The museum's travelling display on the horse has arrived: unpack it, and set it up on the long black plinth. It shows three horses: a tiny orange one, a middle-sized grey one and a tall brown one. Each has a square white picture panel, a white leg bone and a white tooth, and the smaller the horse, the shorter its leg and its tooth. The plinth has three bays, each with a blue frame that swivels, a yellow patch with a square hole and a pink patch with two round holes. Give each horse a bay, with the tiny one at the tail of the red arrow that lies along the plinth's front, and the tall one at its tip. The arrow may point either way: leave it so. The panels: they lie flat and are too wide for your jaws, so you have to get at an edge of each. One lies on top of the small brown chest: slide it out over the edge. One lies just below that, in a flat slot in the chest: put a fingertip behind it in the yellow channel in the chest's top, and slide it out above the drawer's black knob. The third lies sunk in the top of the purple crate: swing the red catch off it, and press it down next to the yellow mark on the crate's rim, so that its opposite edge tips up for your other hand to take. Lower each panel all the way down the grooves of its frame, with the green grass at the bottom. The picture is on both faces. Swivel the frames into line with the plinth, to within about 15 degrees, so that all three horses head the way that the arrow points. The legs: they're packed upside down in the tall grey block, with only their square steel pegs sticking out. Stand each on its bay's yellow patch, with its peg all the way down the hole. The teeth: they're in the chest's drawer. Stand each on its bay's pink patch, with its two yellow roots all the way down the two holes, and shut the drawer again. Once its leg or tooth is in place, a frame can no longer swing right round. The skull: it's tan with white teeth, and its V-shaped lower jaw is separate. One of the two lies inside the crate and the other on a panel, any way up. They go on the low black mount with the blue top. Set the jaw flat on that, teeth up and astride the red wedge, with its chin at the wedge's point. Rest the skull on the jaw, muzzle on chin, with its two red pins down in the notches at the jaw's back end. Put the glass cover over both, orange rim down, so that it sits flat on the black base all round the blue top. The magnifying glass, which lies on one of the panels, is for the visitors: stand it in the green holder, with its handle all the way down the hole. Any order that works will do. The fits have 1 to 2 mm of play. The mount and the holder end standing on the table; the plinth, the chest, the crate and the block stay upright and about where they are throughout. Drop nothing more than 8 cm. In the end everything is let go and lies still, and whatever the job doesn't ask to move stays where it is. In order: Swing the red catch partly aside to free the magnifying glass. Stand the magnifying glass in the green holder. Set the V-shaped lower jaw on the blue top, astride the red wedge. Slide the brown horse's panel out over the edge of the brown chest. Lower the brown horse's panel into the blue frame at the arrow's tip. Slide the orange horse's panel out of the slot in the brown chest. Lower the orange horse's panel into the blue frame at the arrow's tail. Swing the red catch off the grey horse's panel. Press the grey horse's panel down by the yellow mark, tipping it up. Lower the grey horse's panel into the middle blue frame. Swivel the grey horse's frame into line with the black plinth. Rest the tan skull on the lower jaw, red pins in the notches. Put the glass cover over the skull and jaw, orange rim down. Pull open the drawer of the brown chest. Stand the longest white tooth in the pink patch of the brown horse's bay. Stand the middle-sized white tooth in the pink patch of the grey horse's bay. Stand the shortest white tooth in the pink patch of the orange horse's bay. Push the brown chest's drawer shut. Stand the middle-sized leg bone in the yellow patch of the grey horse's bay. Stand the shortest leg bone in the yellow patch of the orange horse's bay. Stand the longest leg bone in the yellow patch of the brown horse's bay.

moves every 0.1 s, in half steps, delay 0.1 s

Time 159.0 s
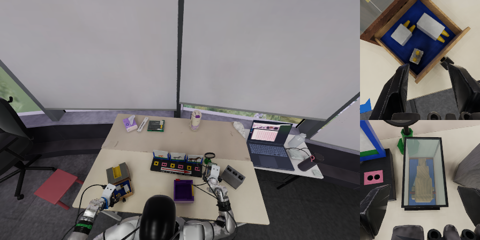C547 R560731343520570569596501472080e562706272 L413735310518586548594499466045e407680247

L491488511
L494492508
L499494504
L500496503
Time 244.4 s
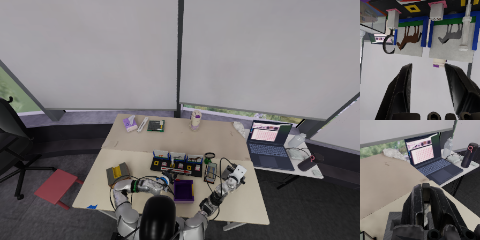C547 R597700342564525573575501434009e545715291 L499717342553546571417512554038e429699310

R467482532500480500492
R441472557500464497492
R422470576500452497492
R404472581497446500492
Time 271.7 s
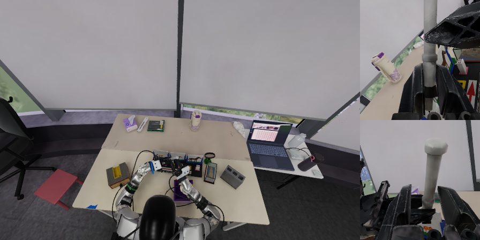C547 R494691352454471584582524553031e549718283 L495699354591500541536549421014e429716298

R500506506498502499469
R500502503500500500469
R500500503500500500484
R497500500500500500489
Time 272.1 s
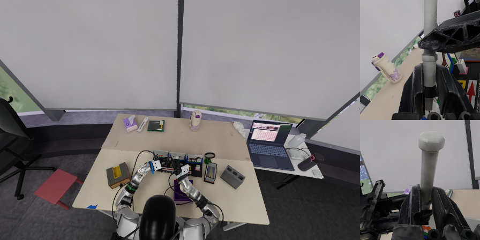C547 R494692353455473585582525551012e548718284 L495699354591500541536549421014e429716298

R500500500500500500489
R500500500500500500489
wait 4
L502498501500500500515
L502498501502500501515
L500500500500500500511
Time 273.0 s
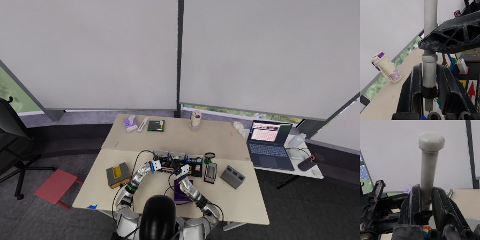C547 R494692353454473585582525552012e548718284 L495699354591500541536549421021e429716298

hold
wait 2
L477500491
L452502480
L438496471
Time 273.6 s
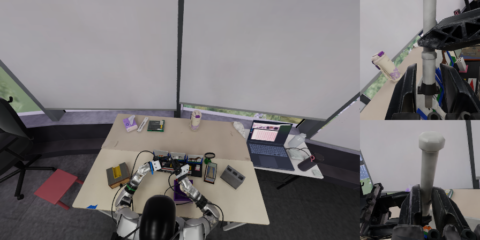C547 R494692353454473585582525552012e548718284 L493700353591501541536549421027e428716297

L439490469
R512512505494508495490 L463488479
R526526509488516492490 L484488491
R547548516479526485490 L497490497
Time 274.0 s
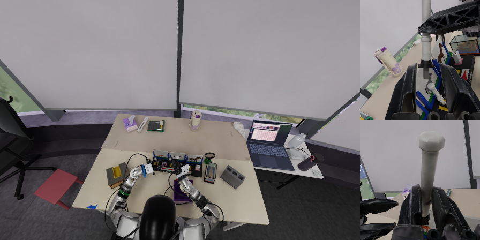C547 R495693354457475587584525549011e549717284 L484700349591501541536549421027e422716291

R563562522473536479490 L497496497
R571570524468542476490 L496496499
R573572525465542476490 L497496500
R576576525465542476490 L498498499
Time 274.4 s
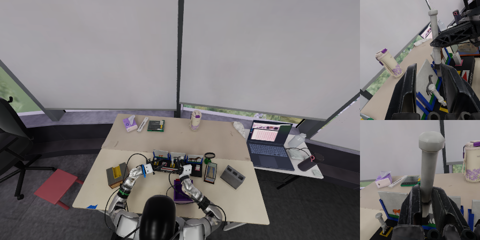C547 R506704357475495597595520526011e551716282 L484699349591500541536550421027e422716291

R577576526465544476490
R579574525467544474490
R576574522467542474490
R552570516474530481490
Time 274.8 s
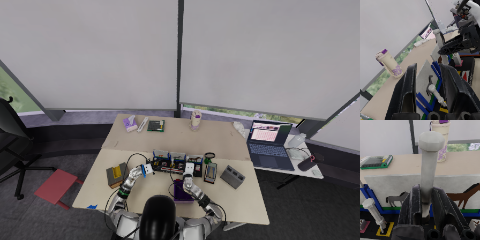C547 R519717362501517599600509498011e551715284 L484699349591499541536550421027e422716291

R533562510483518489490
R517536504494508492490
R512516502
R504504501
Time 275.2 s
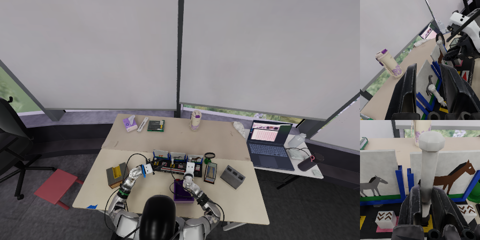C547 R524726363513526596599501487011e549716285 L484699349591499541536550421027e422716291

hold
hold
hold
R501506498
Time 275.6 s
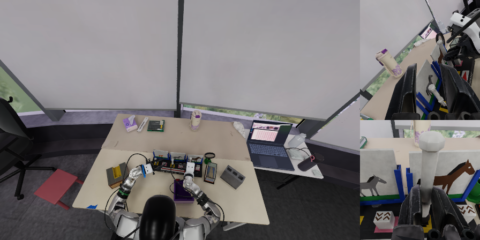C547 R525726363513525596599500486011e549716284 L484699349591500541536549421027e422716291

R501508498502500501490
R500510500
R500510500
R500512500
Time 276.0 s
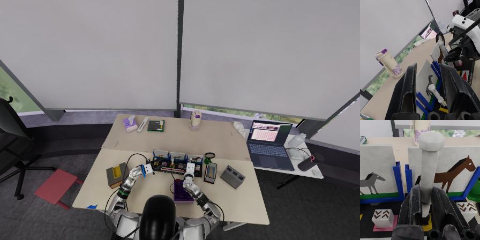C547 R525727363513525596599501486011e549717284 L484699349591500541536549421027e422716291

R500514500
R499510502
R499506502
hold
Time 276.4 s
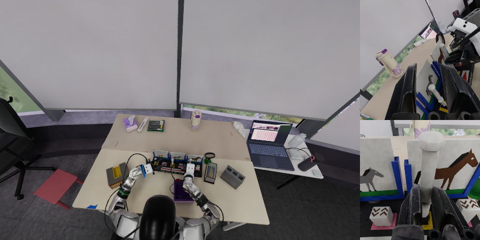C547 R525730363513525596599501486012e549718283 L484699349591500541536549421027e422716291

hold
hold
R500508500
R500516500
R500518500
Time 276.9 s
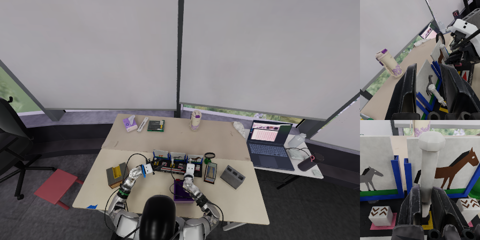C547 R525731363513525596599501486012e548718283 L484699349591500541536549421027e422716291

R500518500
R500510500
R500504500
R498502499500500500531
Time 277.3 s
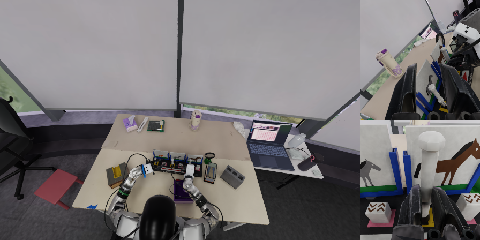C547 R525733363513525596599501486012e548719283 L484699349591500541536549421027e422716291

R498502499500500500531
R500502500498500499523
R500502500498500499506
hold
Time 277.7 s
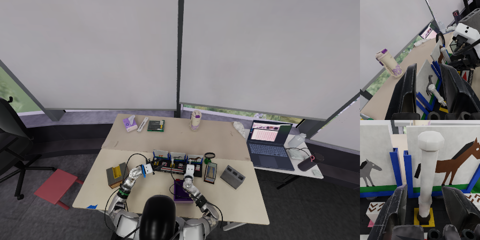C547 R525733363513524596599501486040e548719282 L484699349591500541536549421027e422716291

hold
hold
R497492476
R493484449
R487456431502498501521
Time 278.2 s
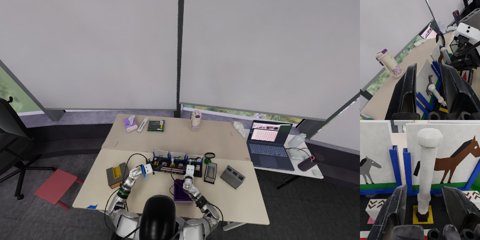C547 R525733361514525596599500486041e549719281 L484699349591500541536549421027e422716291

R484430429502498501521
R488418443502498501530
R489424454500500503521
R495454475500500503511
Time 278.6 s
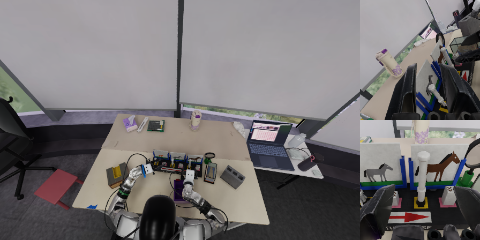C547 R523722350513524596599500487074e553716278 L484699349591500541536549421027e422716291

R498480487
R504496495
R504500498
R504500498
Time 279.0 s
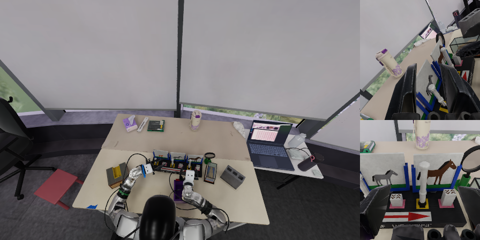C547 R522717348512524596599501487080e554715278 L484699349591500541536549421027e422716291

R504502498
hold
hold
hold
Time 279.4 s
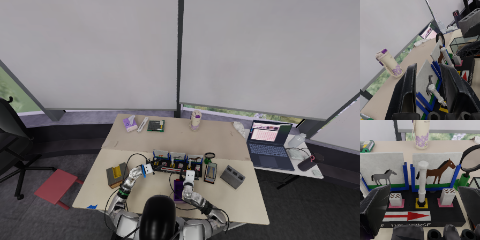C547 R522717348512524596599501487080e554715278 L484699349591500541536549421027e422716291

hold
hold
hold
hold
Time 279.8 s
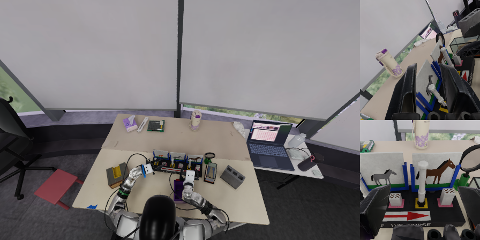C547 R522718347512525596599501487080e554715278 L484699349591500541536549421027e422716291

hold
hold
hold
hold
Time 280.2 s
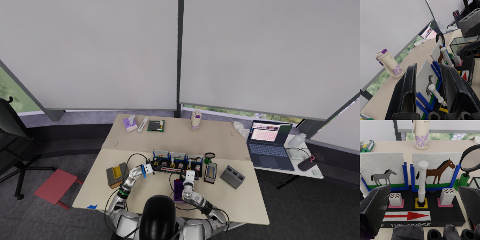C547 R522718347512525596599501487080e554715278 L484699349591500541536549421027e422716291

hold
hold
hold
hold
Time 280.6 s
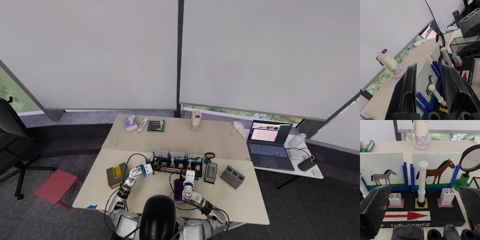C547 R522718347513524596599501487080e554715278 L484699349591500541536549421027e422716291

done
